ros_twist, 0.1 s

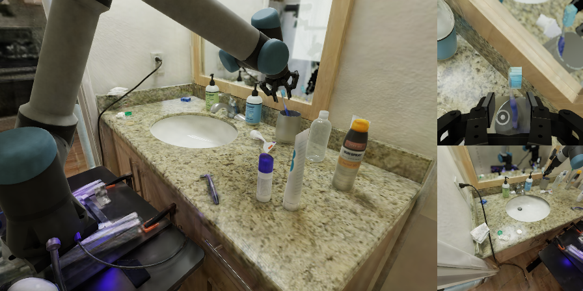R 692 -310 163, 51 -14 -85, 31 -89 33, 35. Camera -158 -519 379, 78 43 -45, 49 -87 1

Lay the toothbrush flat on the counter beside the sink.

twist: {linear: {x: 0.025, y: -0.007, z: -0.035}, angular: {x: -0.01, y: 0.02, z: 0.03}}
gripper: {position: 0.035}
